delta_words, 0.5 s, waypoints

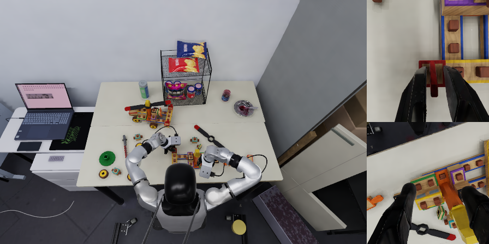R 123 995 352, -12 99 -1, -96 -11 26, 45. L -36 1101 492, 50 86 2, 4 0 -100, 17. Camera 1169, 1 85 53, 100 -2 0

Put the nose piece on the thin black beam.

R right 37 up 21 near 4 tipnear 2 cw 22 tipleft 5 open 1 L left 20 up 54 away 1 tipaway 1 open 2
